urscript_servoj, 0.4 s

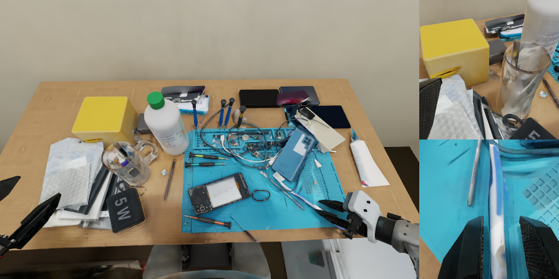R joints 20 -48 -15 25 17 -19 67, 140 -295 29, 46 54 -70, 75 -66 -1, 22. L joints 16 17 73 -38 -20 45 -83, 164 280 209, 90 -35 -27, -36 -93 3, 82. Camera 100 1 501, 46 -3 -89, -3 -100 2
servoj([0.3470, -0.8390, -0.2534, 0.4329, 0.2885, -0.3351, 1.1669]) # right
rq_move(188) # right
servoj([0.2778, 0.3009, 1.2798, -0.6671, -0.3458, 0.7785, -1.4452]) # left
rq_move(0) # left

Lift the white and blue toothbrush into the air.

servoj([0.3112, -0.8191, -0.2264, 0.4864, 0.2532, -0.3717, 1.1628]) # right
rq_move(187) # right
